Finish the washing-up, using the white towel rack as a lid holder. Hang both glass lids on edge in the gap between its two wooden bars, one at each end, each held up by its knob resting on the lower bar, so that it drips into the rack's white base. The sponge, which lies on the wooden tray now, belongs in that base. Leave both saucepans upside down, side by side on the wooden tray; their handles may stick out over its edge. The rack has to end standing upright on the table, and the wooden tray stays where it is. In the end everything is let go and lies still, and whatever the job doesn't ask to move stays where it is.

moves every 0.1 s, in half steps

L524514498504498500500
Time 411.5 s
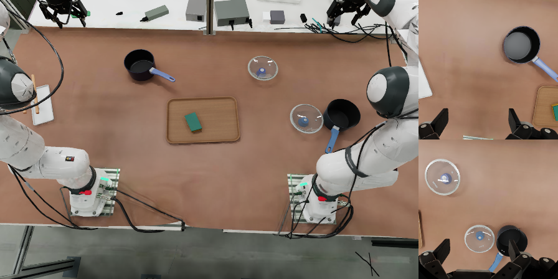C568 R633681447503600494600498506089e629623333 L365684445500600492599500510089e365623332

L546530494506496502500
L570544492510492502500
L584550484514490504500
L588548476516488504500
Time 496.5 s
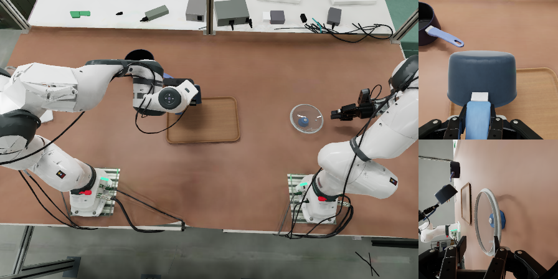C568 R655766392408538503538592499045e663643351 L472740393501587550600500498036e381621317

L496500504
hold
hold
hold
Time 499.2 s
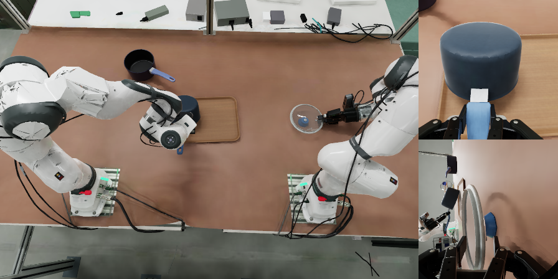C568 R644779392407537501537593499045e663649357 L470770374501585553600500498036e392626328

R490508508502508496500 L508566480490498502490
R492504504 L508560484492498502490
L508558486494498502490
R502494500 L508556488494498502490
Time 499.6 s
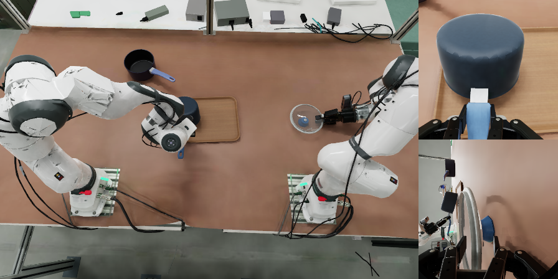C568 R642781393407537503537593498045e663649357 L470773372501585553600500498036e394628330

R506492500 L508552490494498504490
R506492500 L508550490494500504490
R502492500 L508550490494500504490
R500492500 L506552490494500502490
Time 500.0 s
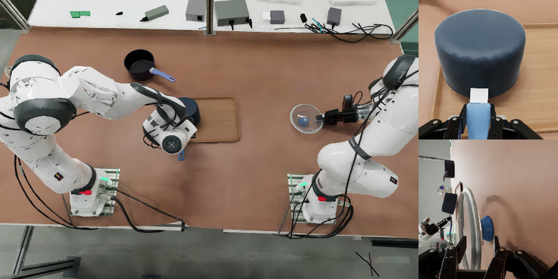C568 R643781393408538504538592498045e663649357 L470776372501585552600500498036e396629332

R498494500 L506550490494498502490
R498496500 L506546492494498504490
L506540492494498504490
L506538494494498504490
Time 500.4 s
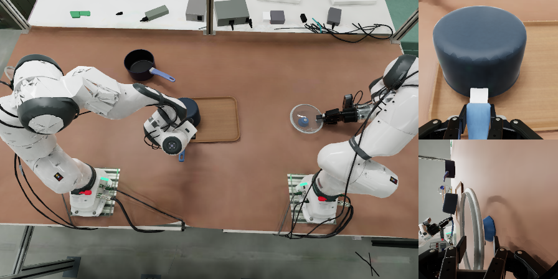C568 R643780393408538504538592499045e662648357 L470778371501585552600500498036e397630333

L506536494494498504490
L504534494494500504490
L504532494494500502490
L502526494
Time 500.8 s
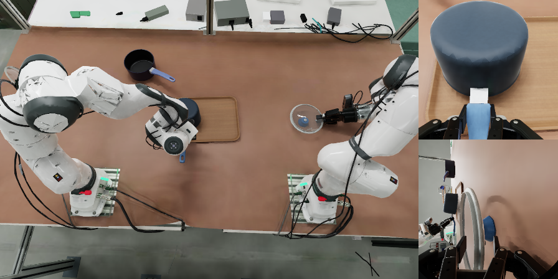C568 R643780393408538504538592499045e662648357 L471781371500586551600501499036e399631334

L502518496
L502506498
hold
L500492500
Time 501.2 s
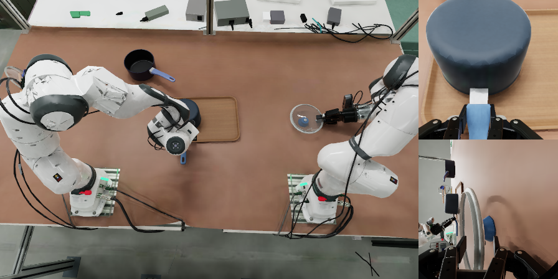C568 R643780393408538504538592499045e662648357 L471783371499587550600502499036e401633336

L500492500
L500492500
L500492498
L498492498
L498492498
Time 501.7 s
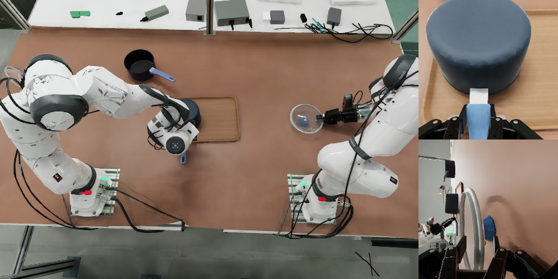C568 R643780393408538504538592499045e662648357 L471783371500587550600501499036e401633336

L498492498
L498492498
L496492498
R500500500500498500460 L496492498500500500525
R500500500500498500460 L496492498500500500525
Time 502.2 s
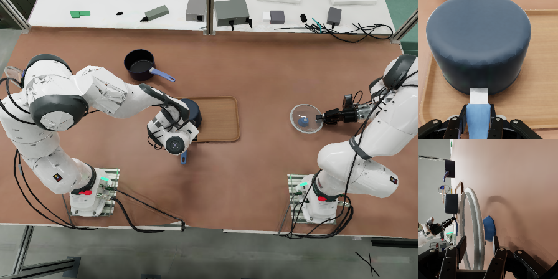C568 R643780393408538504538592499037e662648357 L472783371500587550600500498039e401633336

R500500500500498500460 L494494500502500502525
R500500500500498500471 L492496498500500502517
R500500500500498500485 L488504494
R500500500500498500486 L488510492
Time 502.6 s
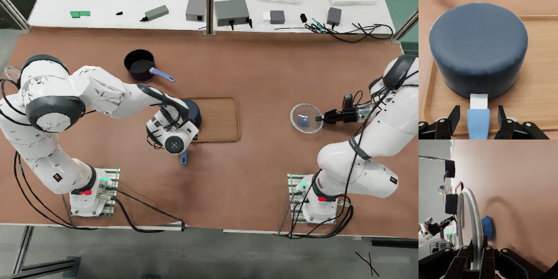C568 R643780393408538504538592499014e662648357 L471781371501586551600500498060e400632335

R500500500500498500486 L492512492
R500500500500500500486 L496510496
L500506498
L502506500
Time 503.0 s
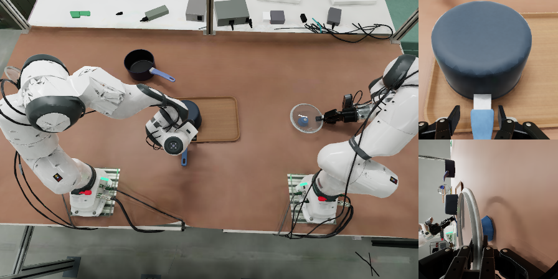C568 R642780393408538504538592499014e662648357 L470781371501586550600500498060e400632335

L502506500
L502506500
R500480498 L502484486
R500462498 L502460474
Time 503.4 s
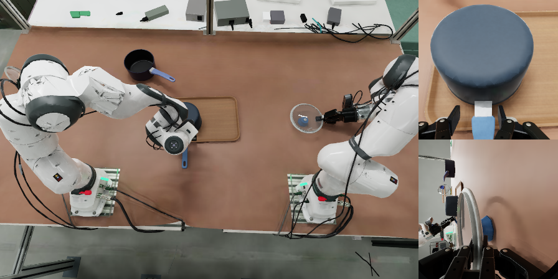C568 R642780393408538504538592499014e662647356 L470782369500587549600501499060e399631334

R492438500496500500490 L504428464500502502485
R484414502494502498490 L500398462500506500485
R456400504484504496490 L494384476496520504486
R430396504478506492490 L486380494492532506500
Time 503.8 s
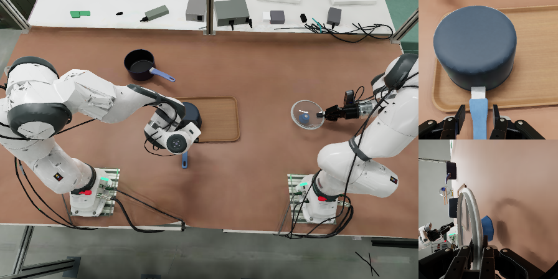C568 R641773396408539503539592494014e659643354 L473772363499590544600504494045e394627328

R406408502472508490490 L484394510488538506500
R394424502472510488490 L484408518486538504500
R406444502476512488490 L486430516490532502500
R408452506476516490490 L492438510488532502500
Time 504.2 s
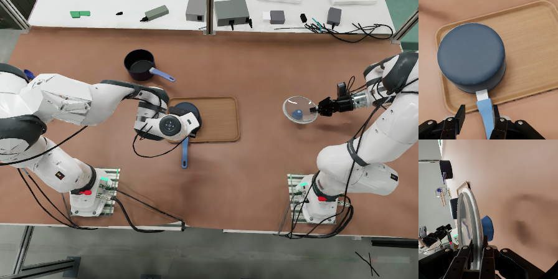C568 R628763397410543498543588481014e649634347 L472759365502594535597507475045e384622317

R412454512474520490490 L496440506488532504500
R422458514476520490490 L500444506488530502500
R418456516476520490490 L498438512488530504500
R414452518476520490490 L494436512488532506500
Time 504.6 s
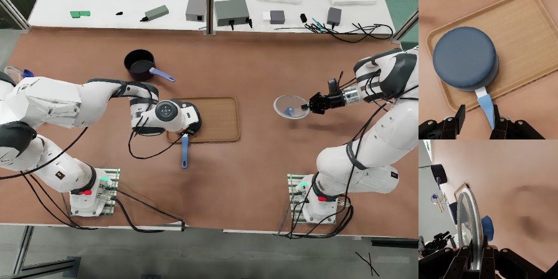C568 R618760398412547496546583469014e643630343 L472754365505596527592506461045e381621313

R420454516478518490490 L494438510490530506500
R416452516478518490490 L500432510488530506500
R414450518478518490490 L504428510486532506500
R422454516480518490490 L506434510486530506500
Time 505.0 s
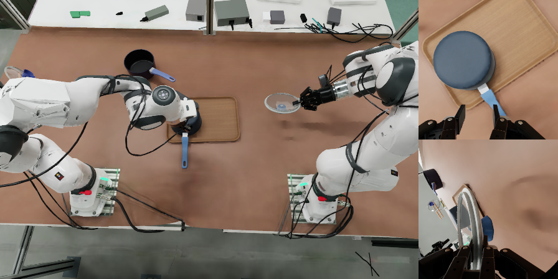C568 R604755401414551493548575455014e637626338 L471746366505598517583505444045e377620310

R420452516478520490490 L508432516488532504500
R418452518476520490490 L508432520486532502500
R424454516478520492490 L508438520488530500500
R420454518478518492490 L508438528488532496500
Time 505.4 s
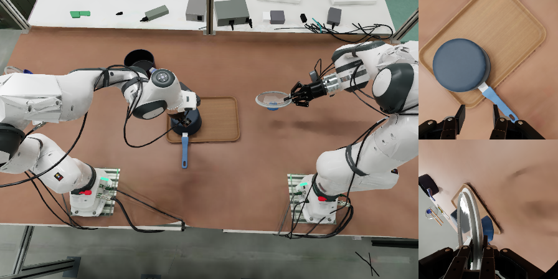C568 R592751403417554490549566443014e632624334 L471739369506599509572502431045e375620310

R418452518476520490490 L508438534488534494500
R426456518480518492490 L506444532490530492500
R420452522478518492490 L506444540492530488500
R418448526478520492490 L508446544492532486500
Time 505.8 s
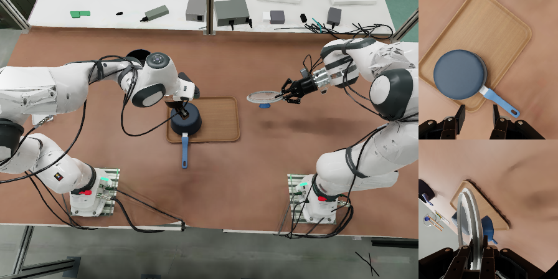C568 R581747404419557487550555433014e629622331 L472732375512599502559495420045e374620311

R424452528480520492490 L508450542494528486500
R420450530478520492490 L508452548494528482500
R416450530478518492490 L510456554494528478500
R424452530480518494490 L510462552494526478500
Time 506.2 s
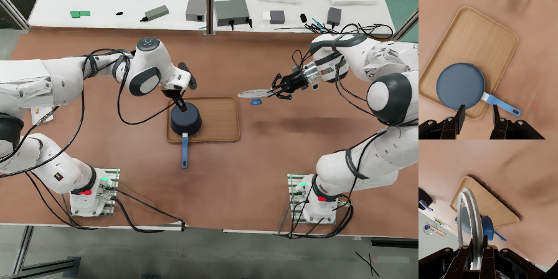C568 R569742406421560483549543424014e626622329 L473727381522598497545487412045e373620312

R420450532478518494490 L510466560496524476500
R416450532476520494490 L512468564496524474500
R424454532478518494490 L514474562498522476500
R418456532478518494490 L516476570498522474500
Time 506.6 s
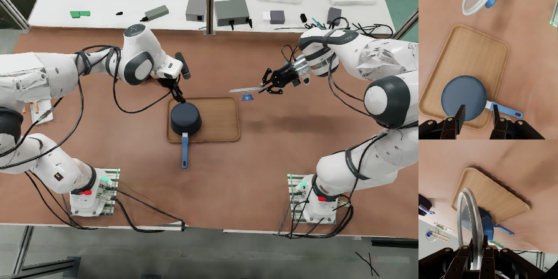C568 R558737409423561480546531417014e623622329 L474722389534594492531481407045e372620314

R416458534476518492490 L518480574496522474500
R422464534478516494490 L518484572496522476500
R418464536476516492490 L518486576496522476500
R416468538474514492490 L520484580496524474500
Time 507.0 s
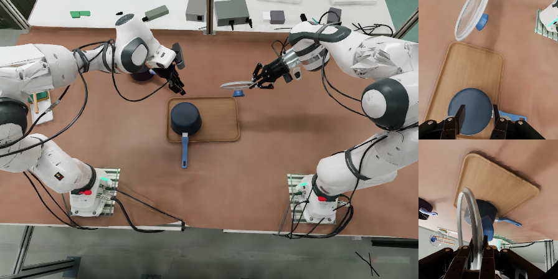C568 R546731410424561478541519411014e621622329 L475718397546588487517477404045e374620318

R424474538474514492490 L520486574496522476500
R420476538474512492490 L518484578494522476500
R418476540474512490490 L518484580494524474500
R424476538476510490490 L518486576496522476500
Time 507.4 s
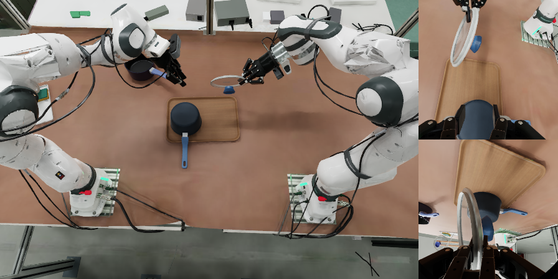C568 R535726413425561474537505407014e619624333 L476715405556580479501474403045e377622325

R420474538474512490490 L516486580496524476500
R416470538472512492490 L516486582496524476500
R422472536474510492490 L516488576496522476500
R428474534476508492490 L516490576496520478500
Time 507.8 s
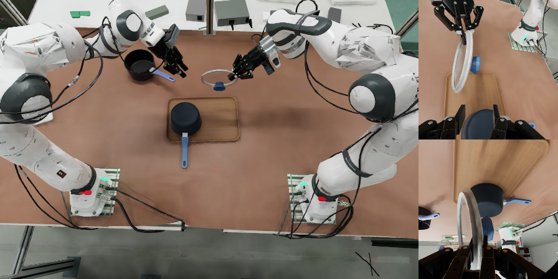C568 R524723415427561470532493406014e616626337 L477712413563572472488474404045e380624332

R438478532480508494490 L514494570496518480500
R446480528482508496490 L512496562496516484500
R456482526484506496490 L510498554496514488500
R464484522486504496490 L508500548496512490500
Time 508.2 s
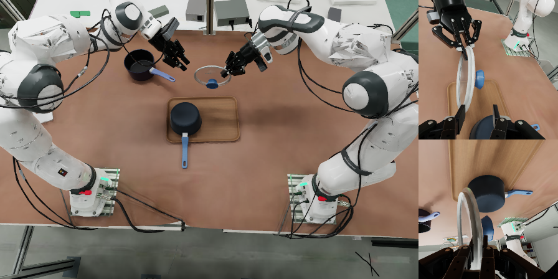C568 R516720417427560467528483406014e614629342 L479710420568565465476475406045e382628341

R470484520488504496490 L508502542496510492500
R474484520490504498490 L506504538496508494500
R476486518492502498490 L504506534496508496500
R476486518492502498490 L504506534498506496500
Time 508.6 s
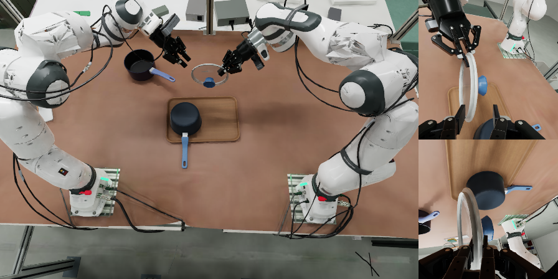C568 R512719418428560466527479406014e613630344 L479708423569561462470476408045e384630345

R476488518492502498490 L504506534498506496500
R478488516492502498490 L502506530498504496500
R484492516494502498490 L502508524
R490494514 L500510520
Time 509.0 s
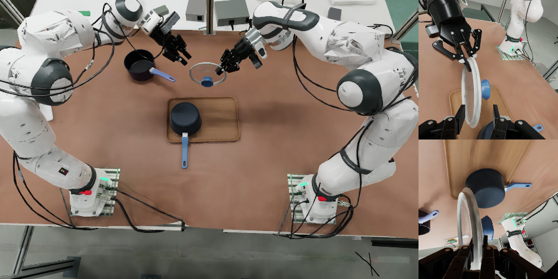C568 R510718419428560465526477406014e612631345 L480708425570559461468477408045e384631348

R494494514 L500512516
R494494512 L500512514
R494492512 L500512514
R494494510 L500510512
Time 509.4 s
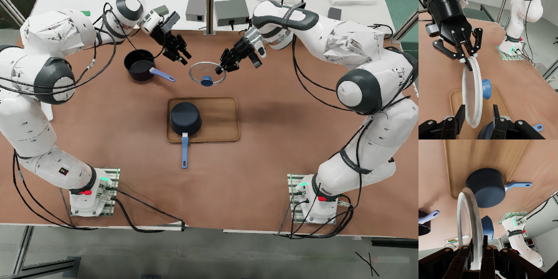C568 R510718420428560465526476406014e612631346 L480708426570559460467477408045e385632349

R496496508 L500506508
R498500504
hold
L502496496
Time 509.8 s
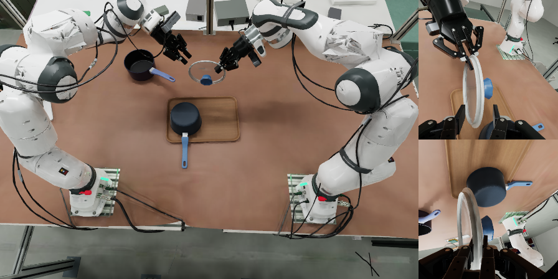C568 R509717421428560465525475407014e611632347 L480709428570559459467476409045e386634351

L500498494
L500498496
L498498496
L496498498
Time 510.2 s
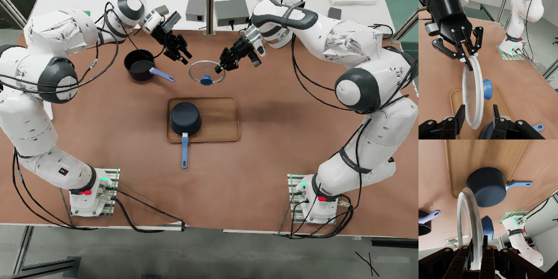C568 R509718421428559464525475407014e611632347 L480709428570559459467476409045e386634351

L496498498
L496498498
L496498496
L498498496
L512510492502504500500
L526522486506506500500
L538534480506506500500
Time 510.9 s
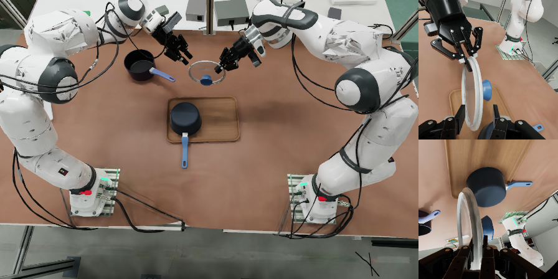C568 R509718421428559464526475407014e611632347 L482709427569559459467476409045e386634350

L544544480506506500500
L540550482506504500500
L536548486506504500500
L530544492
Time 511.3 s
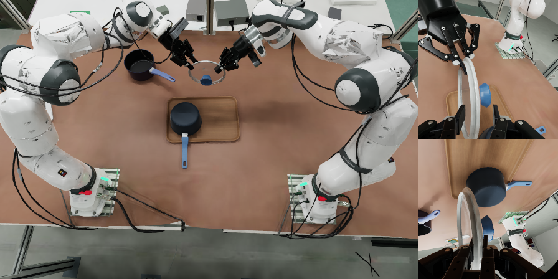C568 R509718421428559464526475407014e611632347 L487713423568560458466476409045e388634350

L526540494
L518532498
L512526502
L508520504
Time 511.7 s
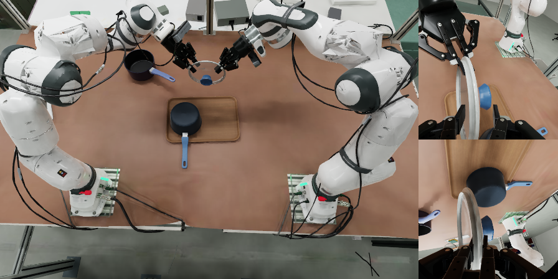C568 R509718421428559464526475407014e611632347 L489716422567561458466476409045e389634350

L506518506
L506518506504502496460
L506518506504502496460
L506516504502500496460
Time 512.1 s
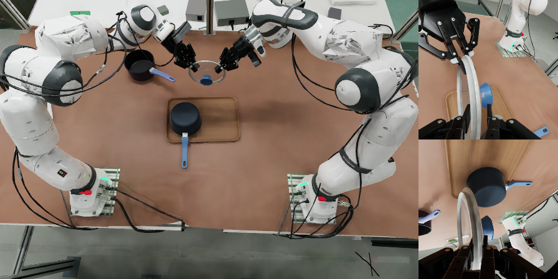C568 R509717421428560464526475407014e611632347 L489717422567561459465477409021e390635350

L506512504502500496473
L502506502500500498486
L502502502500500498486
L500502502500500498486
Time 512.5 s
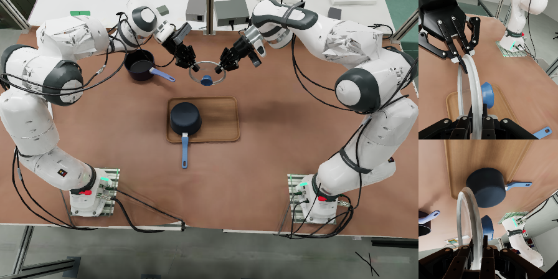C568 R510718420428560464526475407014e611632347 L490718422568561459465478409014e390635351

hold
hold
hold
hold
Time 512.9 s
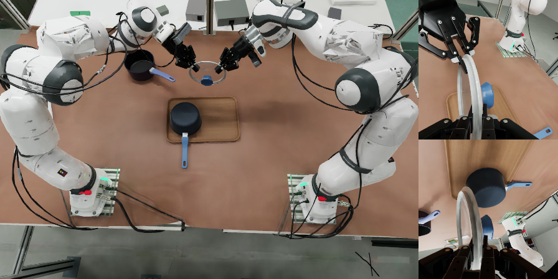C568 R510718421428560464526475407014e612632347 L490718422568560459464478409014e390635351

R498498500500500502518
R498498500500500502518
R498498500500500502518
R498500500500500502510
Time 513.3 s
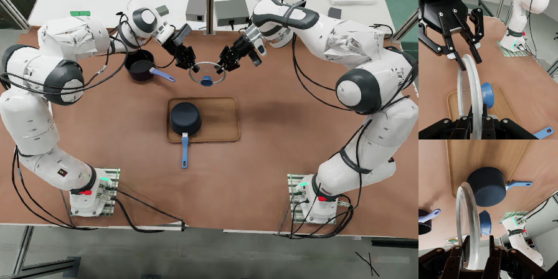C568 R510716421428560465526476406032e612631346 L490720423568561459465478409014e390635351

R500508500 L502486498
R500514498 L502480498
R500514498 L502480498
R498510502 L502480498
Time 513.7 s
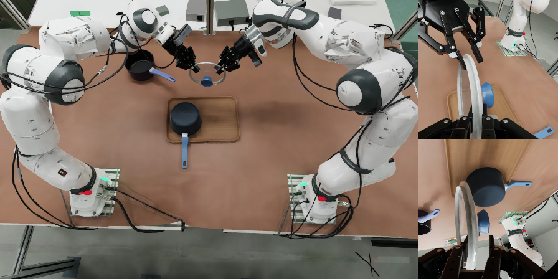C568 R510717420428560465526475407032e612631346 L490720423568561459465478409014e390636352

R498506504 L500482498
R498504506 L500486496
R498504506 L498490494
R506496512500500502514 L478480504
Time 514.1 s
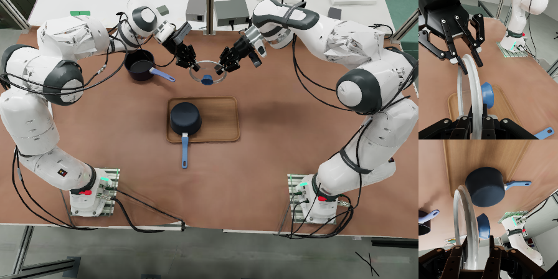C568 R510717420428560464525475407032e612631346 L490718423569560459464479409014e389635351

R516488516500500502514 L460468516
R528478520500500500513 L434466522496492504490
R536468522 L412468522496486508490
R536464522 L408476514494484512490
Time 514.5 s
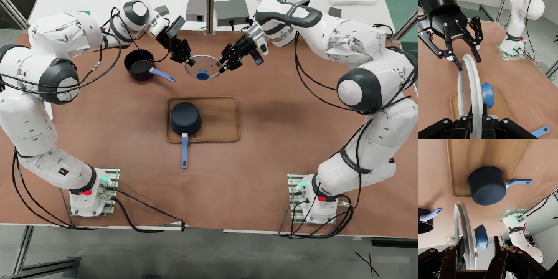C568 R511715422427558465525475406046e613631346 L485712426570559460465479409014e387634351

R544468518 L396494500492476518490
R558476516 L374508494490470522490
R570482516498498492500 L356518493488466524490
R564486510498498492500 L378520494492472520490
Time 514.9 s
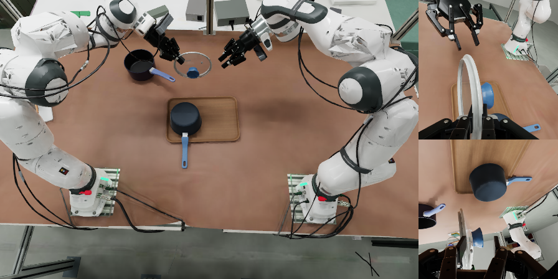C568 R515710425425556465525475406046e614631346 L471710426571561465478472407014e381629345

R546484506502496492500 L396518484492472520490
R534484500504496492500 L408518478492470520490
R528482498504494490500 L406522476492468522490
R526486496504494490500 L422518478494474518490
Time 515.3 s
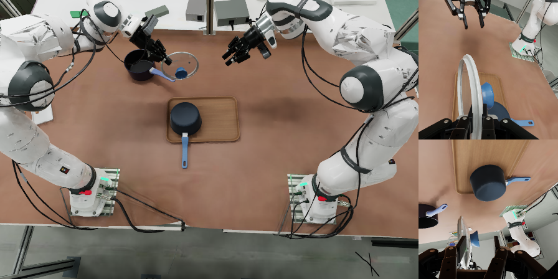C568 R518709427425556465525475406046e615631346 L459711425572563471492467406014e376625338

R524490496504494490500 L414516478494474520490
R522494494504496490500 L408514480494472520490
R522496494504496490500 L398516480492468522490
R520496494504496490500 L418514482494474518490
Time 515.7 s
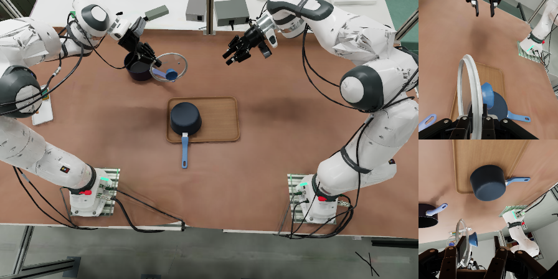C568 R519708427425556465525475406046e615631346 L447712424571567478505463407014e371622331

R520496494504496490500 L414512480494474518490
R516494494502498492500 L410512480492472520490
R512494496 L398514480492468522490
R506496496 L418510484494474518490
